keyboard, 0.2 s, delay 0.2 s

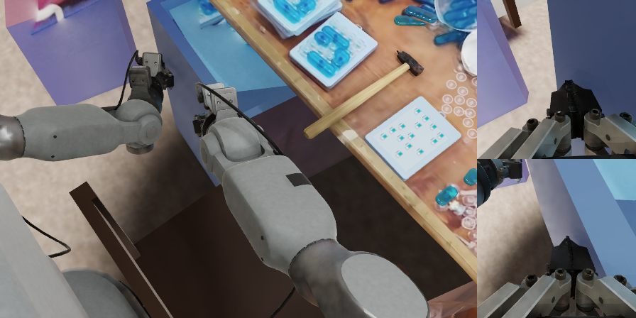R -51 950 517, -12 79 60, 98 0 20, 0. L -193 1085 736, 3 55 84, 100 0 -4, 0. Camera 777, 0 92 40, 100 0 0

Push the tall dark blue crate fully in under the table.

R> d13 r4 w5 i1 e1 l1 L> d11 r6 w3 i1 e1 l1
